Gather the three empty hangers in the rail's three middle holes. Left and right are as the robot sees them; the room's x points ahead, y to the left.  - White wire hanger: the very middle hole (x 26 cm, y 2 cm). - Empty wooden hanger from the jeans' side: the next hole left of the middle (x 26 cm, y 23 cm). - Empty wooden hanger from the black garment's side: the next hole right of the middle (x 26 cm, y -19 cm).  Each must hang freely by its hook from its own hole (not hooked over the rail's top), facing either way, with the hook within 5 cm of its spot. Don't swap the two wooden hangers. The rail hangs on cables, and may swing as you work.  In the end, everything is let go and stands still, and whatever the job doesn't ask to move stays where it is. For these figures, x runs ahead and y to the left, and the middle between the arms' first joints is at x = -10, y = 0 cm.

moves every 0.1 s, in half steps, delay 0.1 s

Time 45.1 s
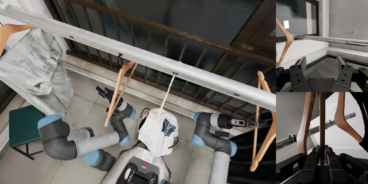C565 R630687298555425464581558505010 L445716358445420523574440469060

R537470561541534491490
R537470551537532490490
R530468537531526491490
R524466528527520490490
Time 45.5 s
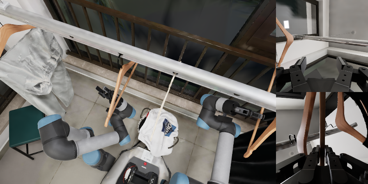C565 R634683306546431443584554503010 L445716358445420523574440469060

R512472504520514493490
R499478484514508495490
R471486469508504496490
R445492457
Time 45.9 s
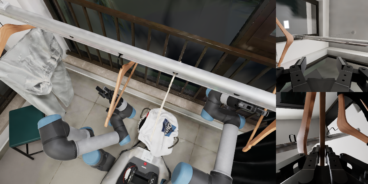C565 R635680307540436434586551503010 L445716358445420523574440469060

R399494479
R363496502
R332498531
R311498553
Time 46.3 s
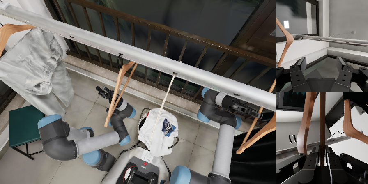C565 R625679305539436433587550503010 L445716358445420523574440469060

R307500572
R306500584
R329502588
R352502588
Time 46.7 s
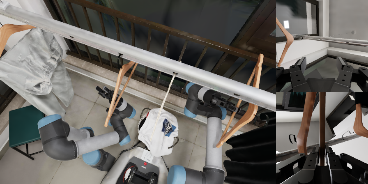C565 R605679311539436433587550503010 L445716358445420523574440469060

R393502576
R428502564
R458502544
R477500528
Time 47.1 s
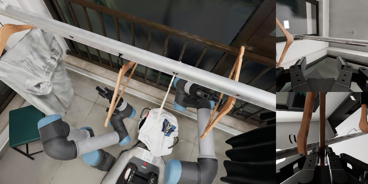C565 R588679322539437433587550503010 L445716358445420523574440469060

R488500516
R495500511
R498500506
R499500504
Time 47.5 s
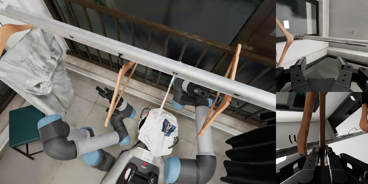C565 R586679324539437433587550503010 L445716358445420523574440469060

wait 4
R501502508
R504504515
R506506522
R510506527
